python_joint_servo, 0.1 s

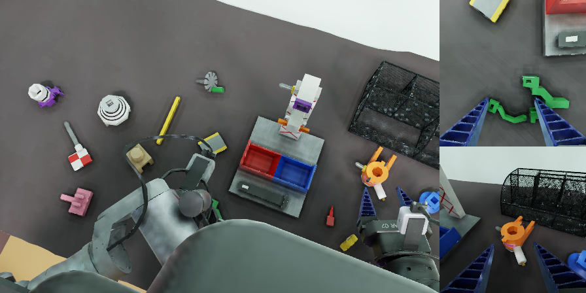R joints 5 -38 25 -96 -39 -2 -101, 411 -208 58, 87 36 -33, 39 -92 1, 62. L joints 2 17 -33 -123 -3 92 56, 249 130 15, 31 0 -95, -4 -100 -1, 71. Camera 114 21 892, 30 12 -95, 36 -93 0
right.servo_j([0.087, -0.658, 0.441, -1.675, -0.673, -0.027, -1.754])
right.gripper.move(0.062)
left.servo_j([0.035, 0.290, -0.583, -2.148, -0.044, 1.598, 0.974])
left.gripper.move(0.071)

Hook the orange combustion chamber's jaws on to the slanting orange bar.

left.servo_j([0.037, 0.290, -0.578, -2.187, -0.038, 1.632, 0.969])
left.gripper.move(0.070)
